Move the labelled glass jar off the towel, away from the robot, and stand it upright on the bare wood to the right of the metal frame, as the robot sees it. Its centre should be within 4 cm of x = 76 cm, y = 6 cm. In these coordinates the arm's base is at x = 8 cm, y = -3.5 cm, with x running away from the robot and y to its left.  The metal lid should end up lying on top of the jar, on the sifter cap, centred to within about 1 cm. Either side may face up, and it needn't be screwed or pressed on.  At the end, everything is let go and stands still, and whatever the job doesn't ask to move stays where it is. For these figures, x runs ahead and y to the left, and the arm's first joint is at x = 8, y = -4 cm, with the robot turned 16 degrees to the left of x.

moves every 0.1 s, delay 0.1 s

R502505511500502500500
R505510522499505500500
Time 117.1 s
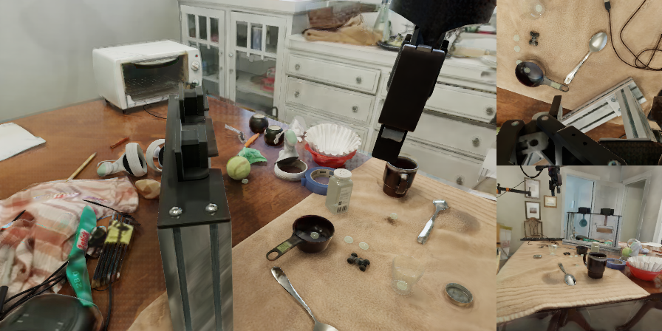C530 R536537328497599511454508412089e656459298

R507516535499508500500
R508520544499510501500
R508522548499511501500
R505516536499508501500
R505516535500507501494
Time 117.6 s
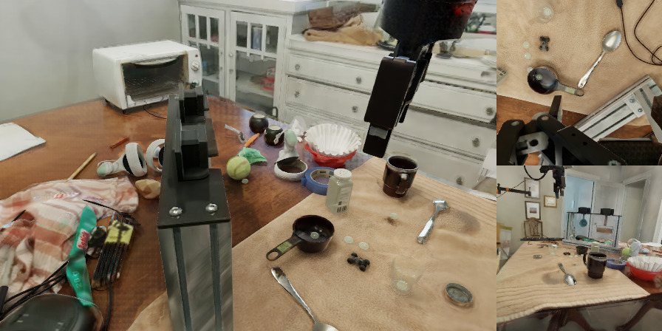C530 R539543341498600508445506417089e654459300

R505516537500507501494
R507518542500509501500
R506515536500507501500
R506516538500508501500
R506517540500508500500
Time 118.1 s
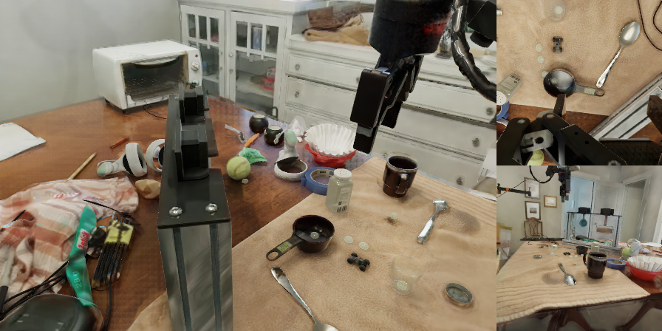C530 R542549353499600506437504423083e651459303

R507519544500509500500
R506515536501507500500
R505516538501507501500
R506517539501508501500
R507518544500509501500
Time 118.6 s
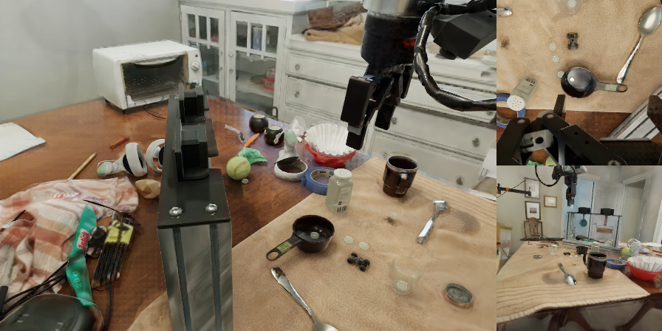C530 R544555366499600505430503429083e648459307

R506515537500508500500
R506516538500508500494
R505516540500508500494
R505517546500510500495
R503513538501508500500
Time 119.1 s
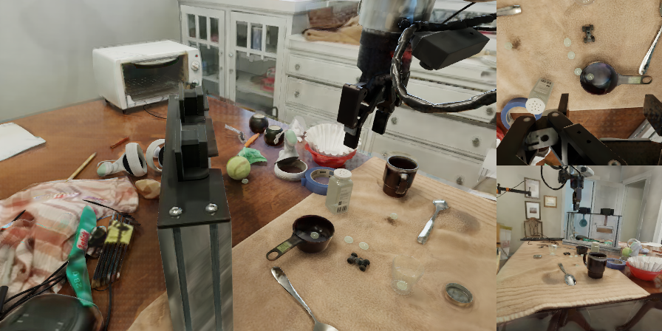C530 R549562378500600503423502437076e644459312

R502514540500508500500
R502515542500509500500
R503517547500510500500
R502514539500508500500
R502517540500509500500
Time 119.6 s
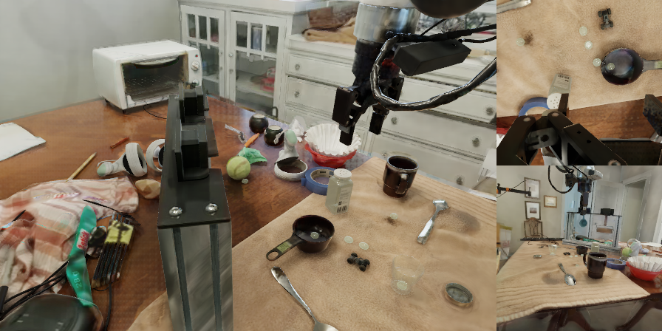C530 R552568392500600501417501445076e639460318

R502519540500509500500
R503522544500510500500
R502518536500508500500
R501523531500508500494
R499524525500508500494
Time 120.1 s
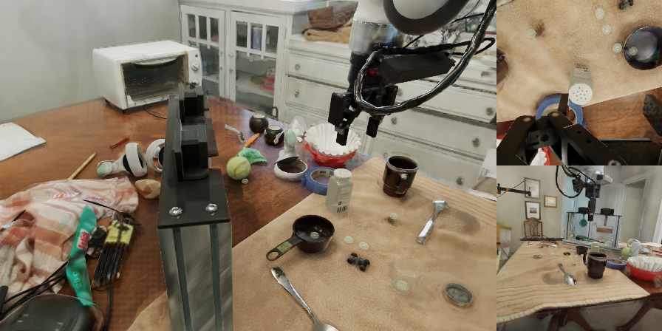C530 R554575403501600500412501453075e633463326

R498525522500508501495
R498523520500507501500
R498520518500507501500
R497516513500505501500
R497513510500504501500
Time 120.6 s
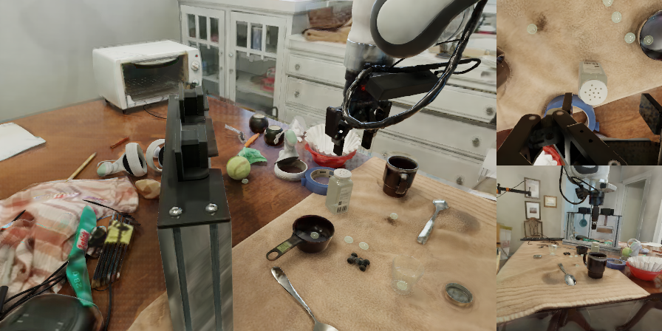C530 R555584408501600500409501459070e629465331

R496511507
R496509506
R497509506
R497509505
R498508505
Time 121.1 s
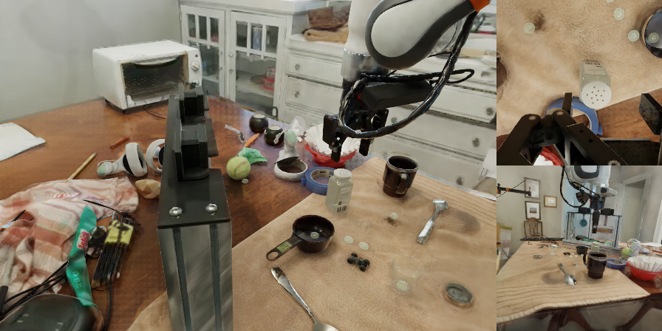C530 R555588409501600500408501460070e628466333

R498505505
R498503504
R498501504
R498500504
R499500504
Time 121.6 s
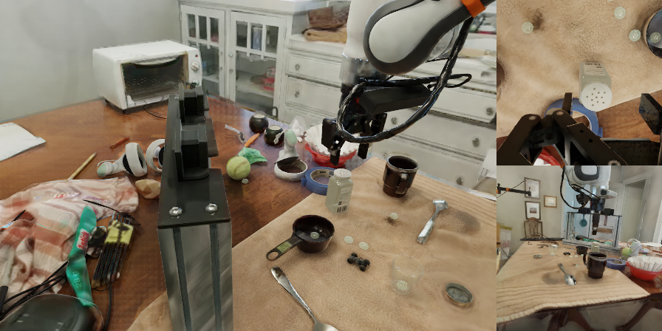C530 R554589409501600500408501460070e627467334

R499500504
R499500502
hold
hold
hold
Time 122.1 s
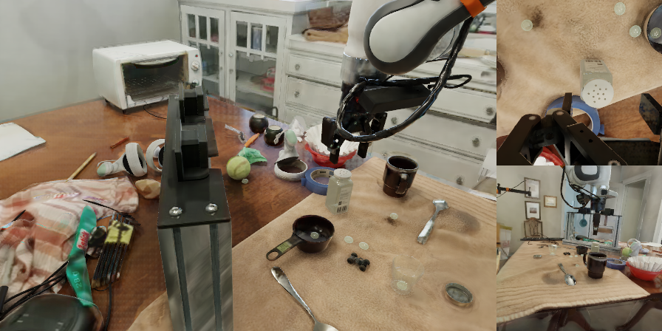C530 R555589410500600500408500462070e627467335

hold
R499509504
R498518508
R498528508500499500500
R499535507
R500536504
R500535503
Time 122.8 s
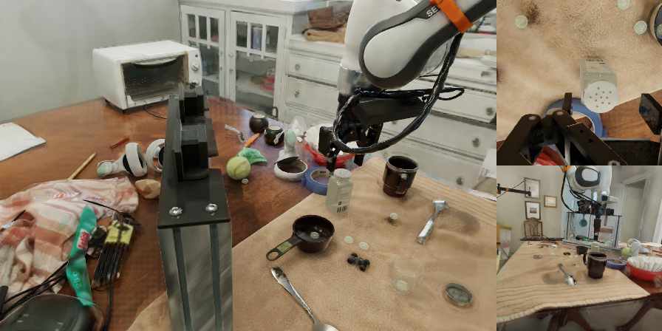C530 R554598412500600500407500462070e624470338

R500530502
R501526501
R501519501
R501514501
R502509501
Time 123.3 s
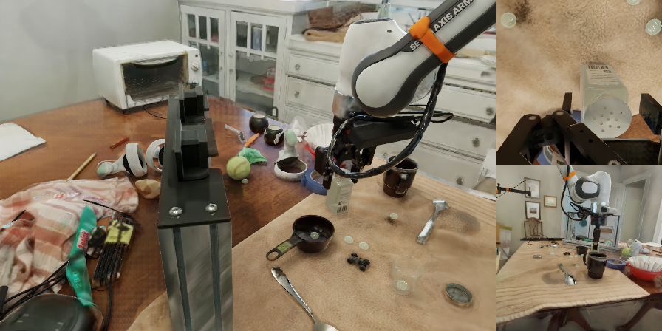C530 R554608412500600500407500462070e620473342

R502505501
R502503501
R502502501
R502502500
R502501500
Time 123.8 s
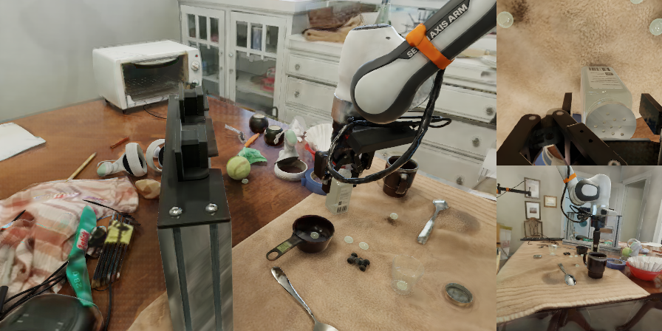C530 R554610412500600500407500462070e619474343

R502501500
hold
R502501500500498500460
R502500500500498500460
R502500500500498500460
R501500500500498500460
R501500500500499500460
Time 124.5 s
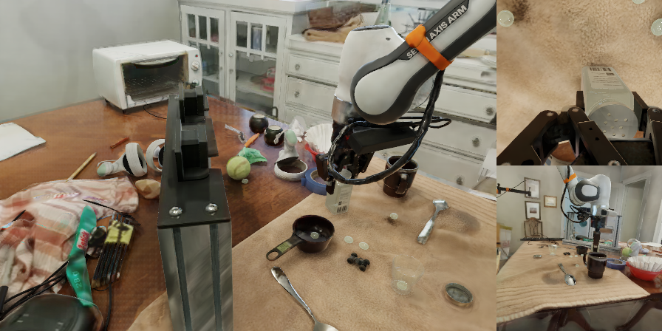C530 R554610413500600500408500461043e619474343

R501500499500499500460
R501500499500500500460
R501500499500500500460
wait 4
R500490499
R500480499
R490468501
R481456501
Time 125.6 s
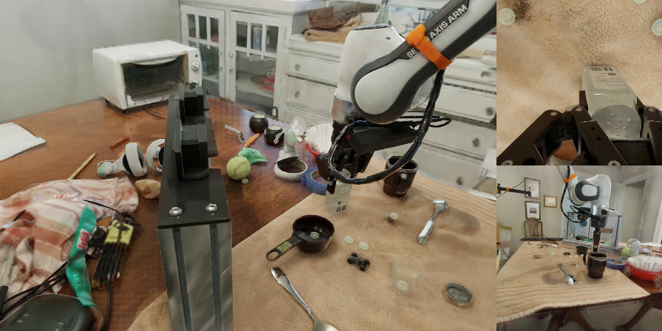C530 R553609413499600500408500460043e619474343

R483461500
R487470498
R494482496
R497490495498501498490
R498493495498501498490
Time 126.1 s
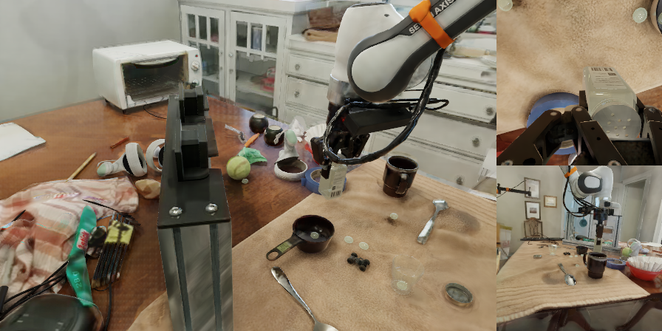C530 R550601414498600501409499459043e621472341

R498493496498501498490
R497493497
R497494498
R498496499
R500498499
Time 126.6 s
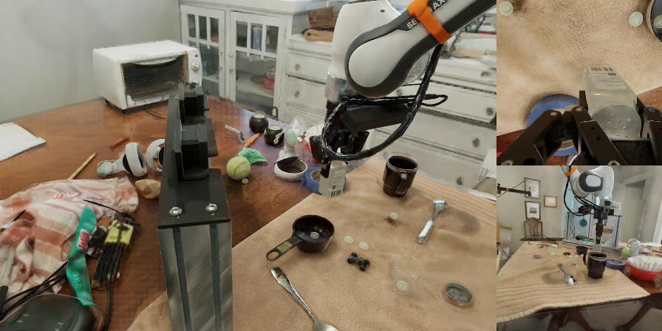C530 R549599413500600500409500460043e621472341

hold
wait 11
R490499501
R479499503500499500490
R465499506500498500490
R453500509500497500490
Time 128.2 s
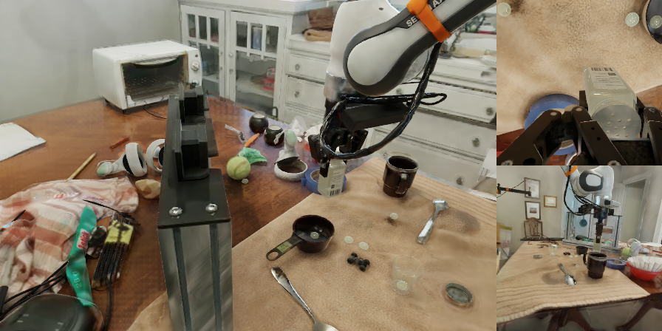C530 R547598413500600500409500459043e619473341

R451503512
R447510514500497499490
R446514515499497499490
R447516516499497499490
R454523515
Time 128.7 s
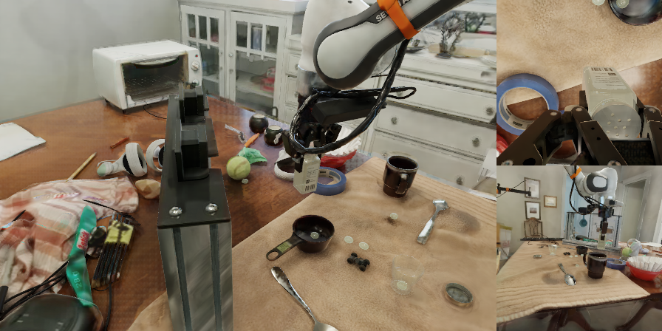C530 R531597414499600500411499455043e613478343

R463527514500498499490
R471529513
R477528511
R481524511
R485518510
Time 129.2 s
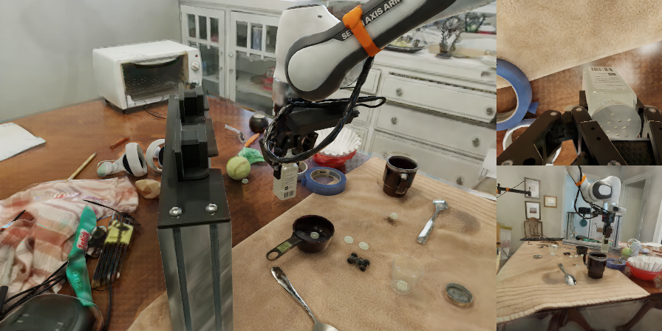C530 R522604416499600499411499454043e606485348

R488515509
R491515508
R493516506
R493517506
R493518506
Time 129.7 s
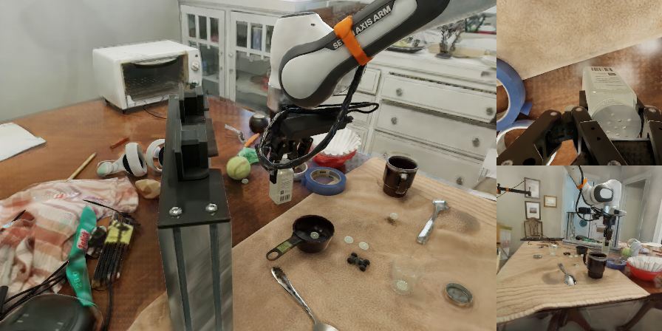C530 R521607417500600499411499454043e604488349

R493516507
R492514507
R492511508
R491510508
R492509508
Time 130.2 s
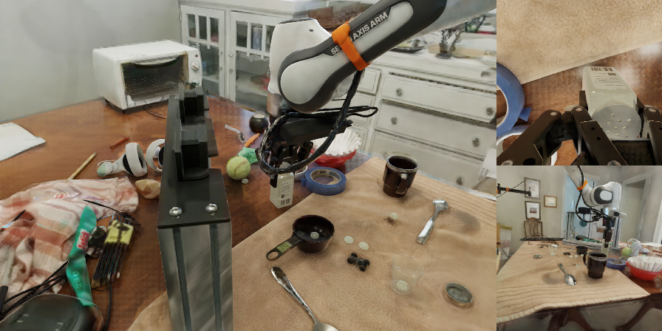C530 R521608416500600498411499454043e603489350

R492509508
R493509507
R494507505
R497504504
R499501502
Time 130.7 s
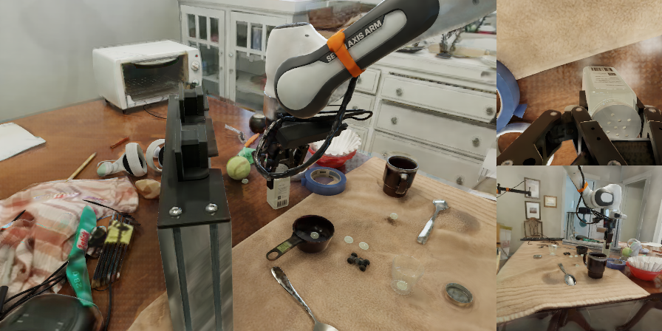C530 R519611418500600500411500454043e602491351

hold
hold
hold
hold
hold
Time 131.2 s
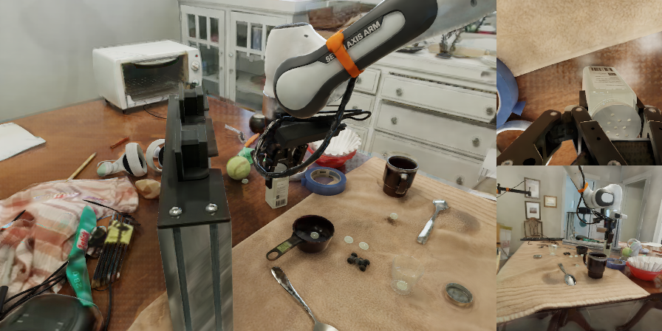C530 R519611419500600500411500454043e602491351

hold
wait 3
R502500499500499499523
R502500499500499499523
R502500499500499499523
R501500499499500500516
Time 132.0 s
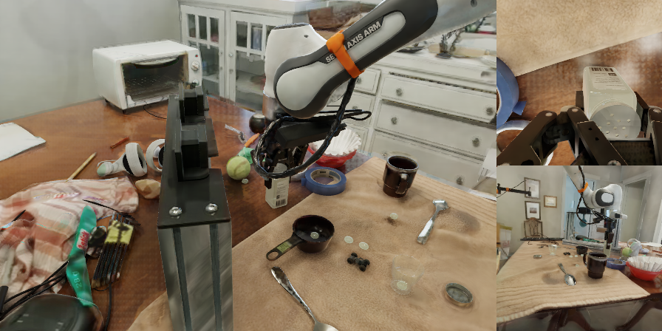C530 R519611419500600500412500453058e602491351

R500499499499500500507
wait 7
R500487499
R500476499
R501455498
R502438497
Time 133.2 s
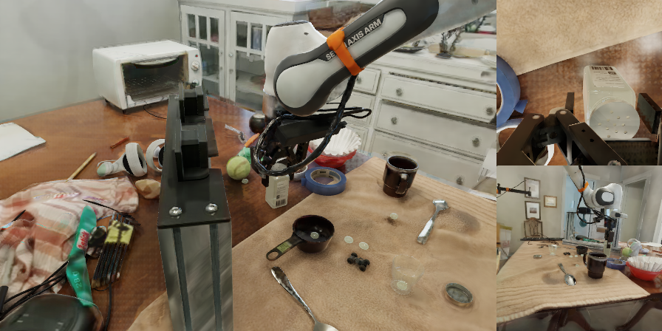C530 R519607419500600500411500454066e604489350

R515434486499498499500
R527437475498496499500
R538459466498496499500
R545481461498496499500
R549497458498497499500
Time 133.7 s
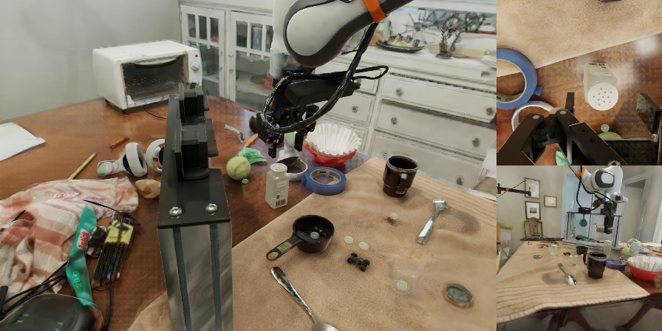C530 R524587413501600499413501451066e610480344

R537503468
R535505470500498501500
R535504470500497502500
R538505467500497502500
R530502475501498502500
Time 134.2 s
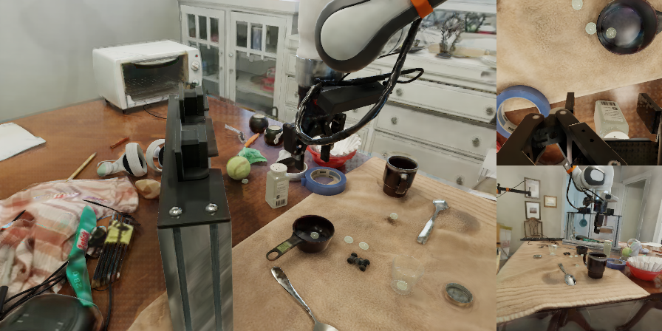C530 R537590402505600496414502448066e618472337

R531501474501498502500
R533501472501498502500
R537502469501497502500
R529501476501498503500
R531500475501498503500
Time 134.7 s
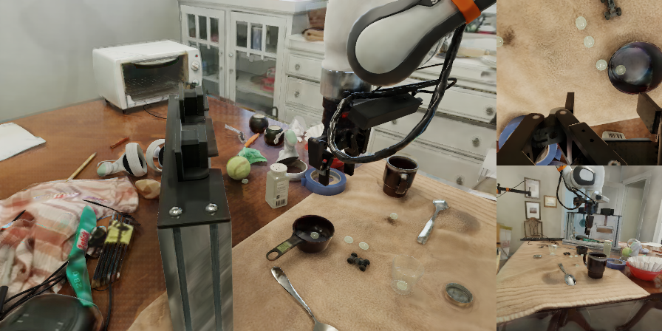C530 R548592392506600495416502446066e625466331

R533500473501498503500
R537502469501497503500
R529500476501498503500
R530500475501498503500
R531500474501498503500
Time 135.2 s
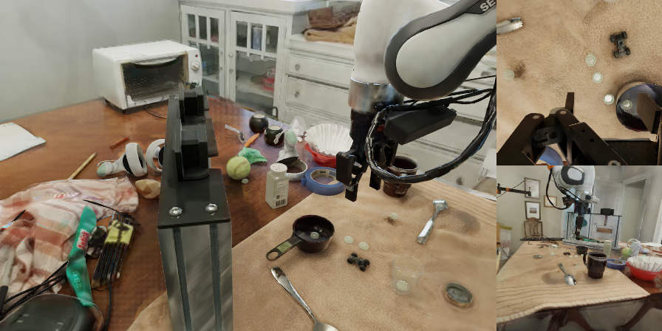C530 R558593383507600494417502444066e632463324

R536502471501498503500
R528500478501498503500
R529500476501498503500
R530500475501498503500
R534501471501498503500
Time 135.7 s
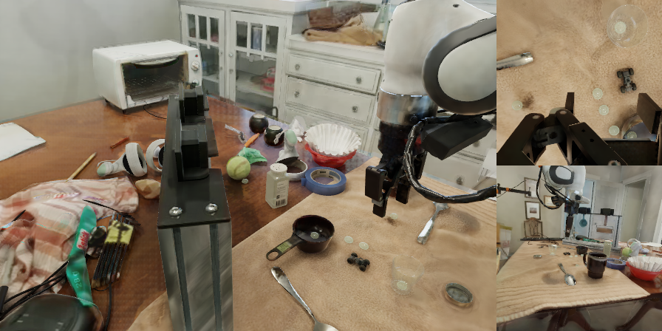C530 R569595374508599492419501442066e639460318

R527500478502498503500
R528500477502498503500
R529500475502498504500
R533502471502498503500
R525500478502498504500
